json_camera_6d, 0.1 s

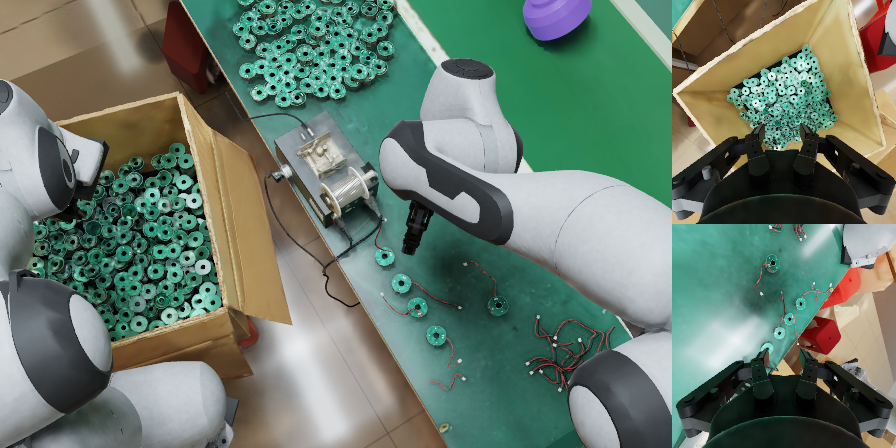R 129 18 1087, -13 68 73, -29 68 -68, 50. L -430 -48 1110, 0 32 95, -20 93 -31, 55. Camera 1192, 0 -32 -95
{"right": {"position": [0.129, 0.018, 1.087], "rotation": [0.950, 0.295, -0.105, -0.285, 0.675, -0.680], "gripper": 0.050}, "left": {"position": [-0.430, -0.048, 1.110], "rotation": [0.980, 0.185, -0.066, -0.197, 0.929, -0.314], "gripper": 0.055}}

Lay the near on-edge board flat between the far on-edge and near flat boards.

{"right": {"position": [0.135, 0.024, 1.078], "rotation": [0.947, 0.307, -0.099, -0.293, 0.693, -0.659], "gripper": 0.050}, "left": {"position": [-0.431, -0.048, 1.110], "rotation": [0.980, 0.185, -0.066, -0.197, 0.929, -0.314], "gripper": 0.055}}
